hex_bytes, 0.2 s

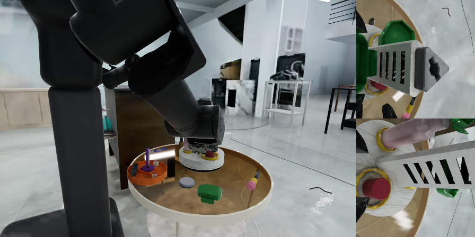R 104 266 686, 17 54 82, 98 3 -22, 58. L 39 146 799, 72 70 -2, -4 1 -100, 78. Camera 377, 0 21 98, 100 -1 0

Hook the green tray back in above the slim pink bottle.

80986884B85E8277B35F5802803801800800800564
